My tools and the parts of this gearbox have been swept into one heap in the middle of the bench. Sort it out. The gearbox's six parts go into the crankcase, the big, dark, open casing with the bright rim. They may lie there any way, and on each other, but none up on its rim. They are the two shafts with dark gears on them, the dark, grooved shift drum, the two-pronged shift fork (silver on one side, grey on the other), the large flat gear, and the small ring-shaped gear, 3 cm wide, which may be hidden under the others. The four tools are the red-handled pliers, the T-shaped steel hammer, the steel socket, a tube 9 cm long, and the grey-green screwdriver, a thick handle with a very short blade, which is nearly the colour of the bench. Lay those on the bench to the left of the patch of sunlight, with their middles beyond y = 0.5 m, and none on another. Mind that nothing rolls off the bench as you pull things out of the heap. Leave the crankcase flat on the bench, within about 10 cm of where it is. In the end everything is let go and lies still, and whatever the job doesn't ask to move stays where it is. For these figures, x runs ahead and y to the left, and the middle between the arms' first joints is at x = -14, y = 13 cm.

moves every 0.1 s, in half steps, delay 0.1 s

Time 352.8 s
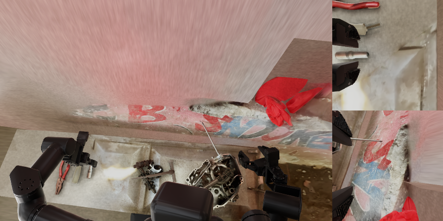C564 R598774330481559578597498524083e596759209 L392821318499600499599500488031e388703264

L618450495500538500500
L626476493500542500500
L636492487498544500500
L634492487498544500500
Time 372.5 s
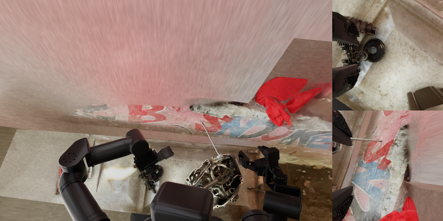C564 R598774330481559578597498524083e596759209 L481813305506600495549492413045e415718290

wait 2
L500530492
L500558488498502502500
L500566484
L504556488e518510508
L502542494e514500508
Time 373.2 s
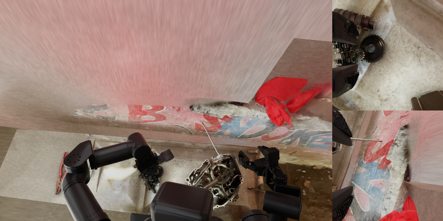C564 R598774330481559578597498524083e596759209 L482823303506600494548492413045e417722290

L498532500
L498516504500500502460
L502506498500500502460
L502500498500500500465
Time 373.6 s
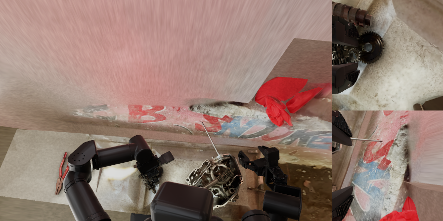C564 R598774330481559578597498524083e596759209 L482828303505600494548492413034e418723290

L500500498500500500470
L500500500500500500470
L500500500500500500470
L504476502
L510452506
L516418510
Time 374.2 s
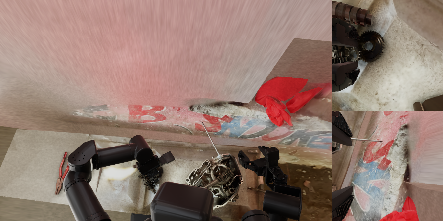C564 R598774330481559578597498524083e596759209 L482826302504600493548492413031e418721291

L518398512
L536398512504520490490e500432524
L550410510504540482490e504432524
L560416510506550480490
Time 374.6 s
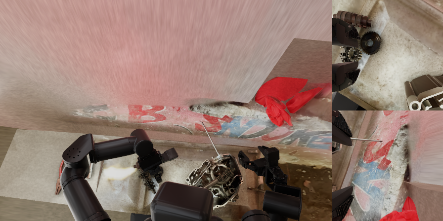C564 R598774330481559578597498524083e596759209 L488808302509599492540489409031e418713294

L570418509508550478490
L576416509508550476490
L574418507508550478490e514424518
L562432508508540482490e514424516
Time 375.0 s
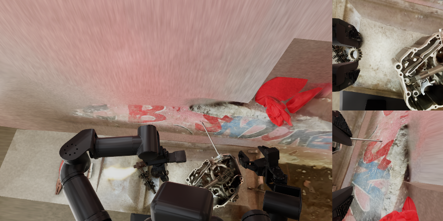C564 R598774330481559578597498524083e596759209 L501793301521597489504487401031e421704298

L542448508508532488490
L518474506504518494490
L506490504502506498490
hold
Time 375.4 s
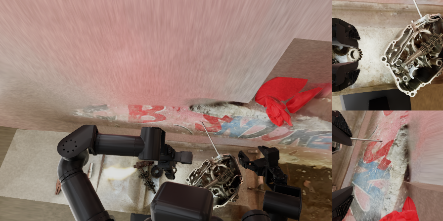C564 R598774330481559578597498524083e596759209 L509784302526596487485491402031e422694300

hold
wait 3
L536502502502510496490
L572506501502520492490
L608510501502530488490
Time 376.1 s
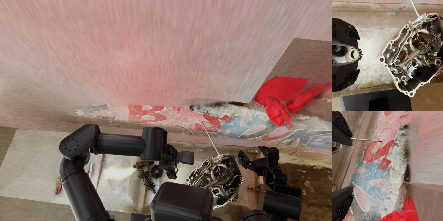C564 R598774330481559578597498524083e596759209 L513784303528595487480492402031e426694301

L622514499502534486490
L630514499502536484490
L628516499500534486490
L628518501502534486490
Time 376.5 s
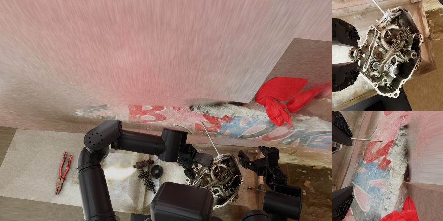C564 R598774330481559578597498524083e596759209 L538786303534592481457497410031e443696306

L628520499502536486490
L594542497502526490490
L562566500500516494490e554566490
L524580498498508498490e526574488
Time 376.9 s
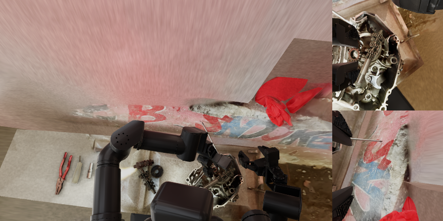C564 R598774330481559578597498524083e596759209 L560791304537589475439503421031e460702307

L510580494
L500564492
L500550494
L502526496500500500514
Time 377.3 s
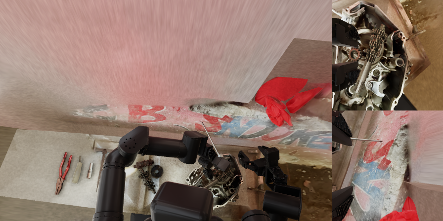C564 R598774330481559578597498524083e596759209 L562805304537589474437503422031e463712305

L500510494498500500510
L500500498500500500508e496518494
Le496518496
L504500496
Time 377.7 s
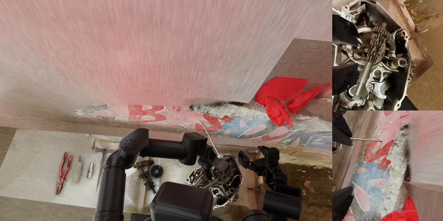C564 R598774330481559578597498524083e596759209 L562807304537589474437503422039e463715304

L502500496
hold
hold
hold
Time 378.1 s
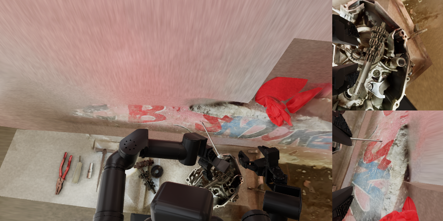C564 R598774330481559578597498524083e596759209 L563807303537589474437503422039e463716304

hold
hold
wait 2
L486468510
L472436518
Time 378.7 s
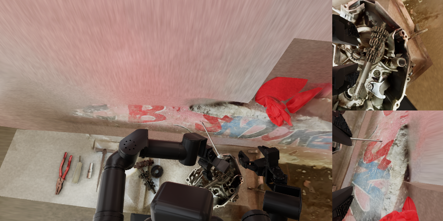C564 R598774330481559578597498524083e596759209 L562806303537589473437503422039e462716304

L436430528502488506507
L406444525504476514507
L384470517506468518515e416478499
L380484509506466520512e420492493
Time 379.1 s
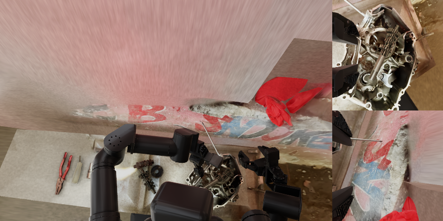C564 R598774330481559578597498524083e596759209 L547796307533592479447500415045e450709306

L376494503504464522518
L376494501504464522513
L376504503504462522519
L378514501504462522514
